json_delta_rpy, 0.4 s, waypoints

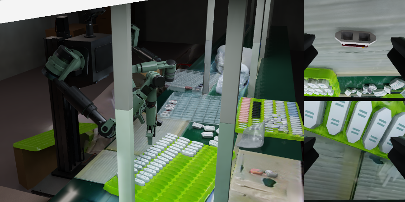R 419 -255 83, 0 0 -100, 18 -98 0, 73. L 282 39 48, 46 -8 -89, 14 99 -2, 75. Camera 938 -1677 846, -32 88 -34, 94 34 0

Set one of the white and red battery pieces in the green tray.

{"right": {"position": {"x": 2.1, "y": 2.6, "z": 1.3}, "rotation": {"roll": 0.1, "pitch": 0.0, "yaw": 0.3}, "grip": 1.00}, "left": {"position": {"x": 3.0, "y": -1.3, "z": -4.8}, "rotation": {"roll": 0.7, "pitch": -0.2, "yaw": -0.8}}}
